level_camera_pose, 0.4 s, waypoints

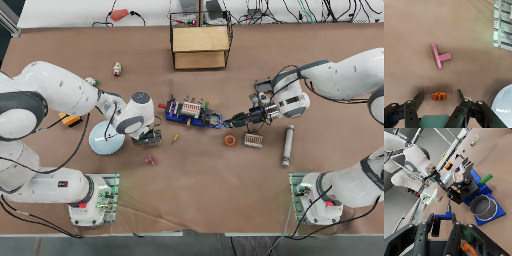R 145 932 346, -93 32 -17, 15 76 63, 40. L -249 1042 282, -11 96 -26, -97 -16 -19, 70. Camera 1055, -2 94 33, 100 2 0
R536733337407532483515576563040 L438760321489596474403484481070

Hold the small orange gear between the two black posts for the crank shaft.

R536733337407532483514576563000 L438760322489596474403483481070
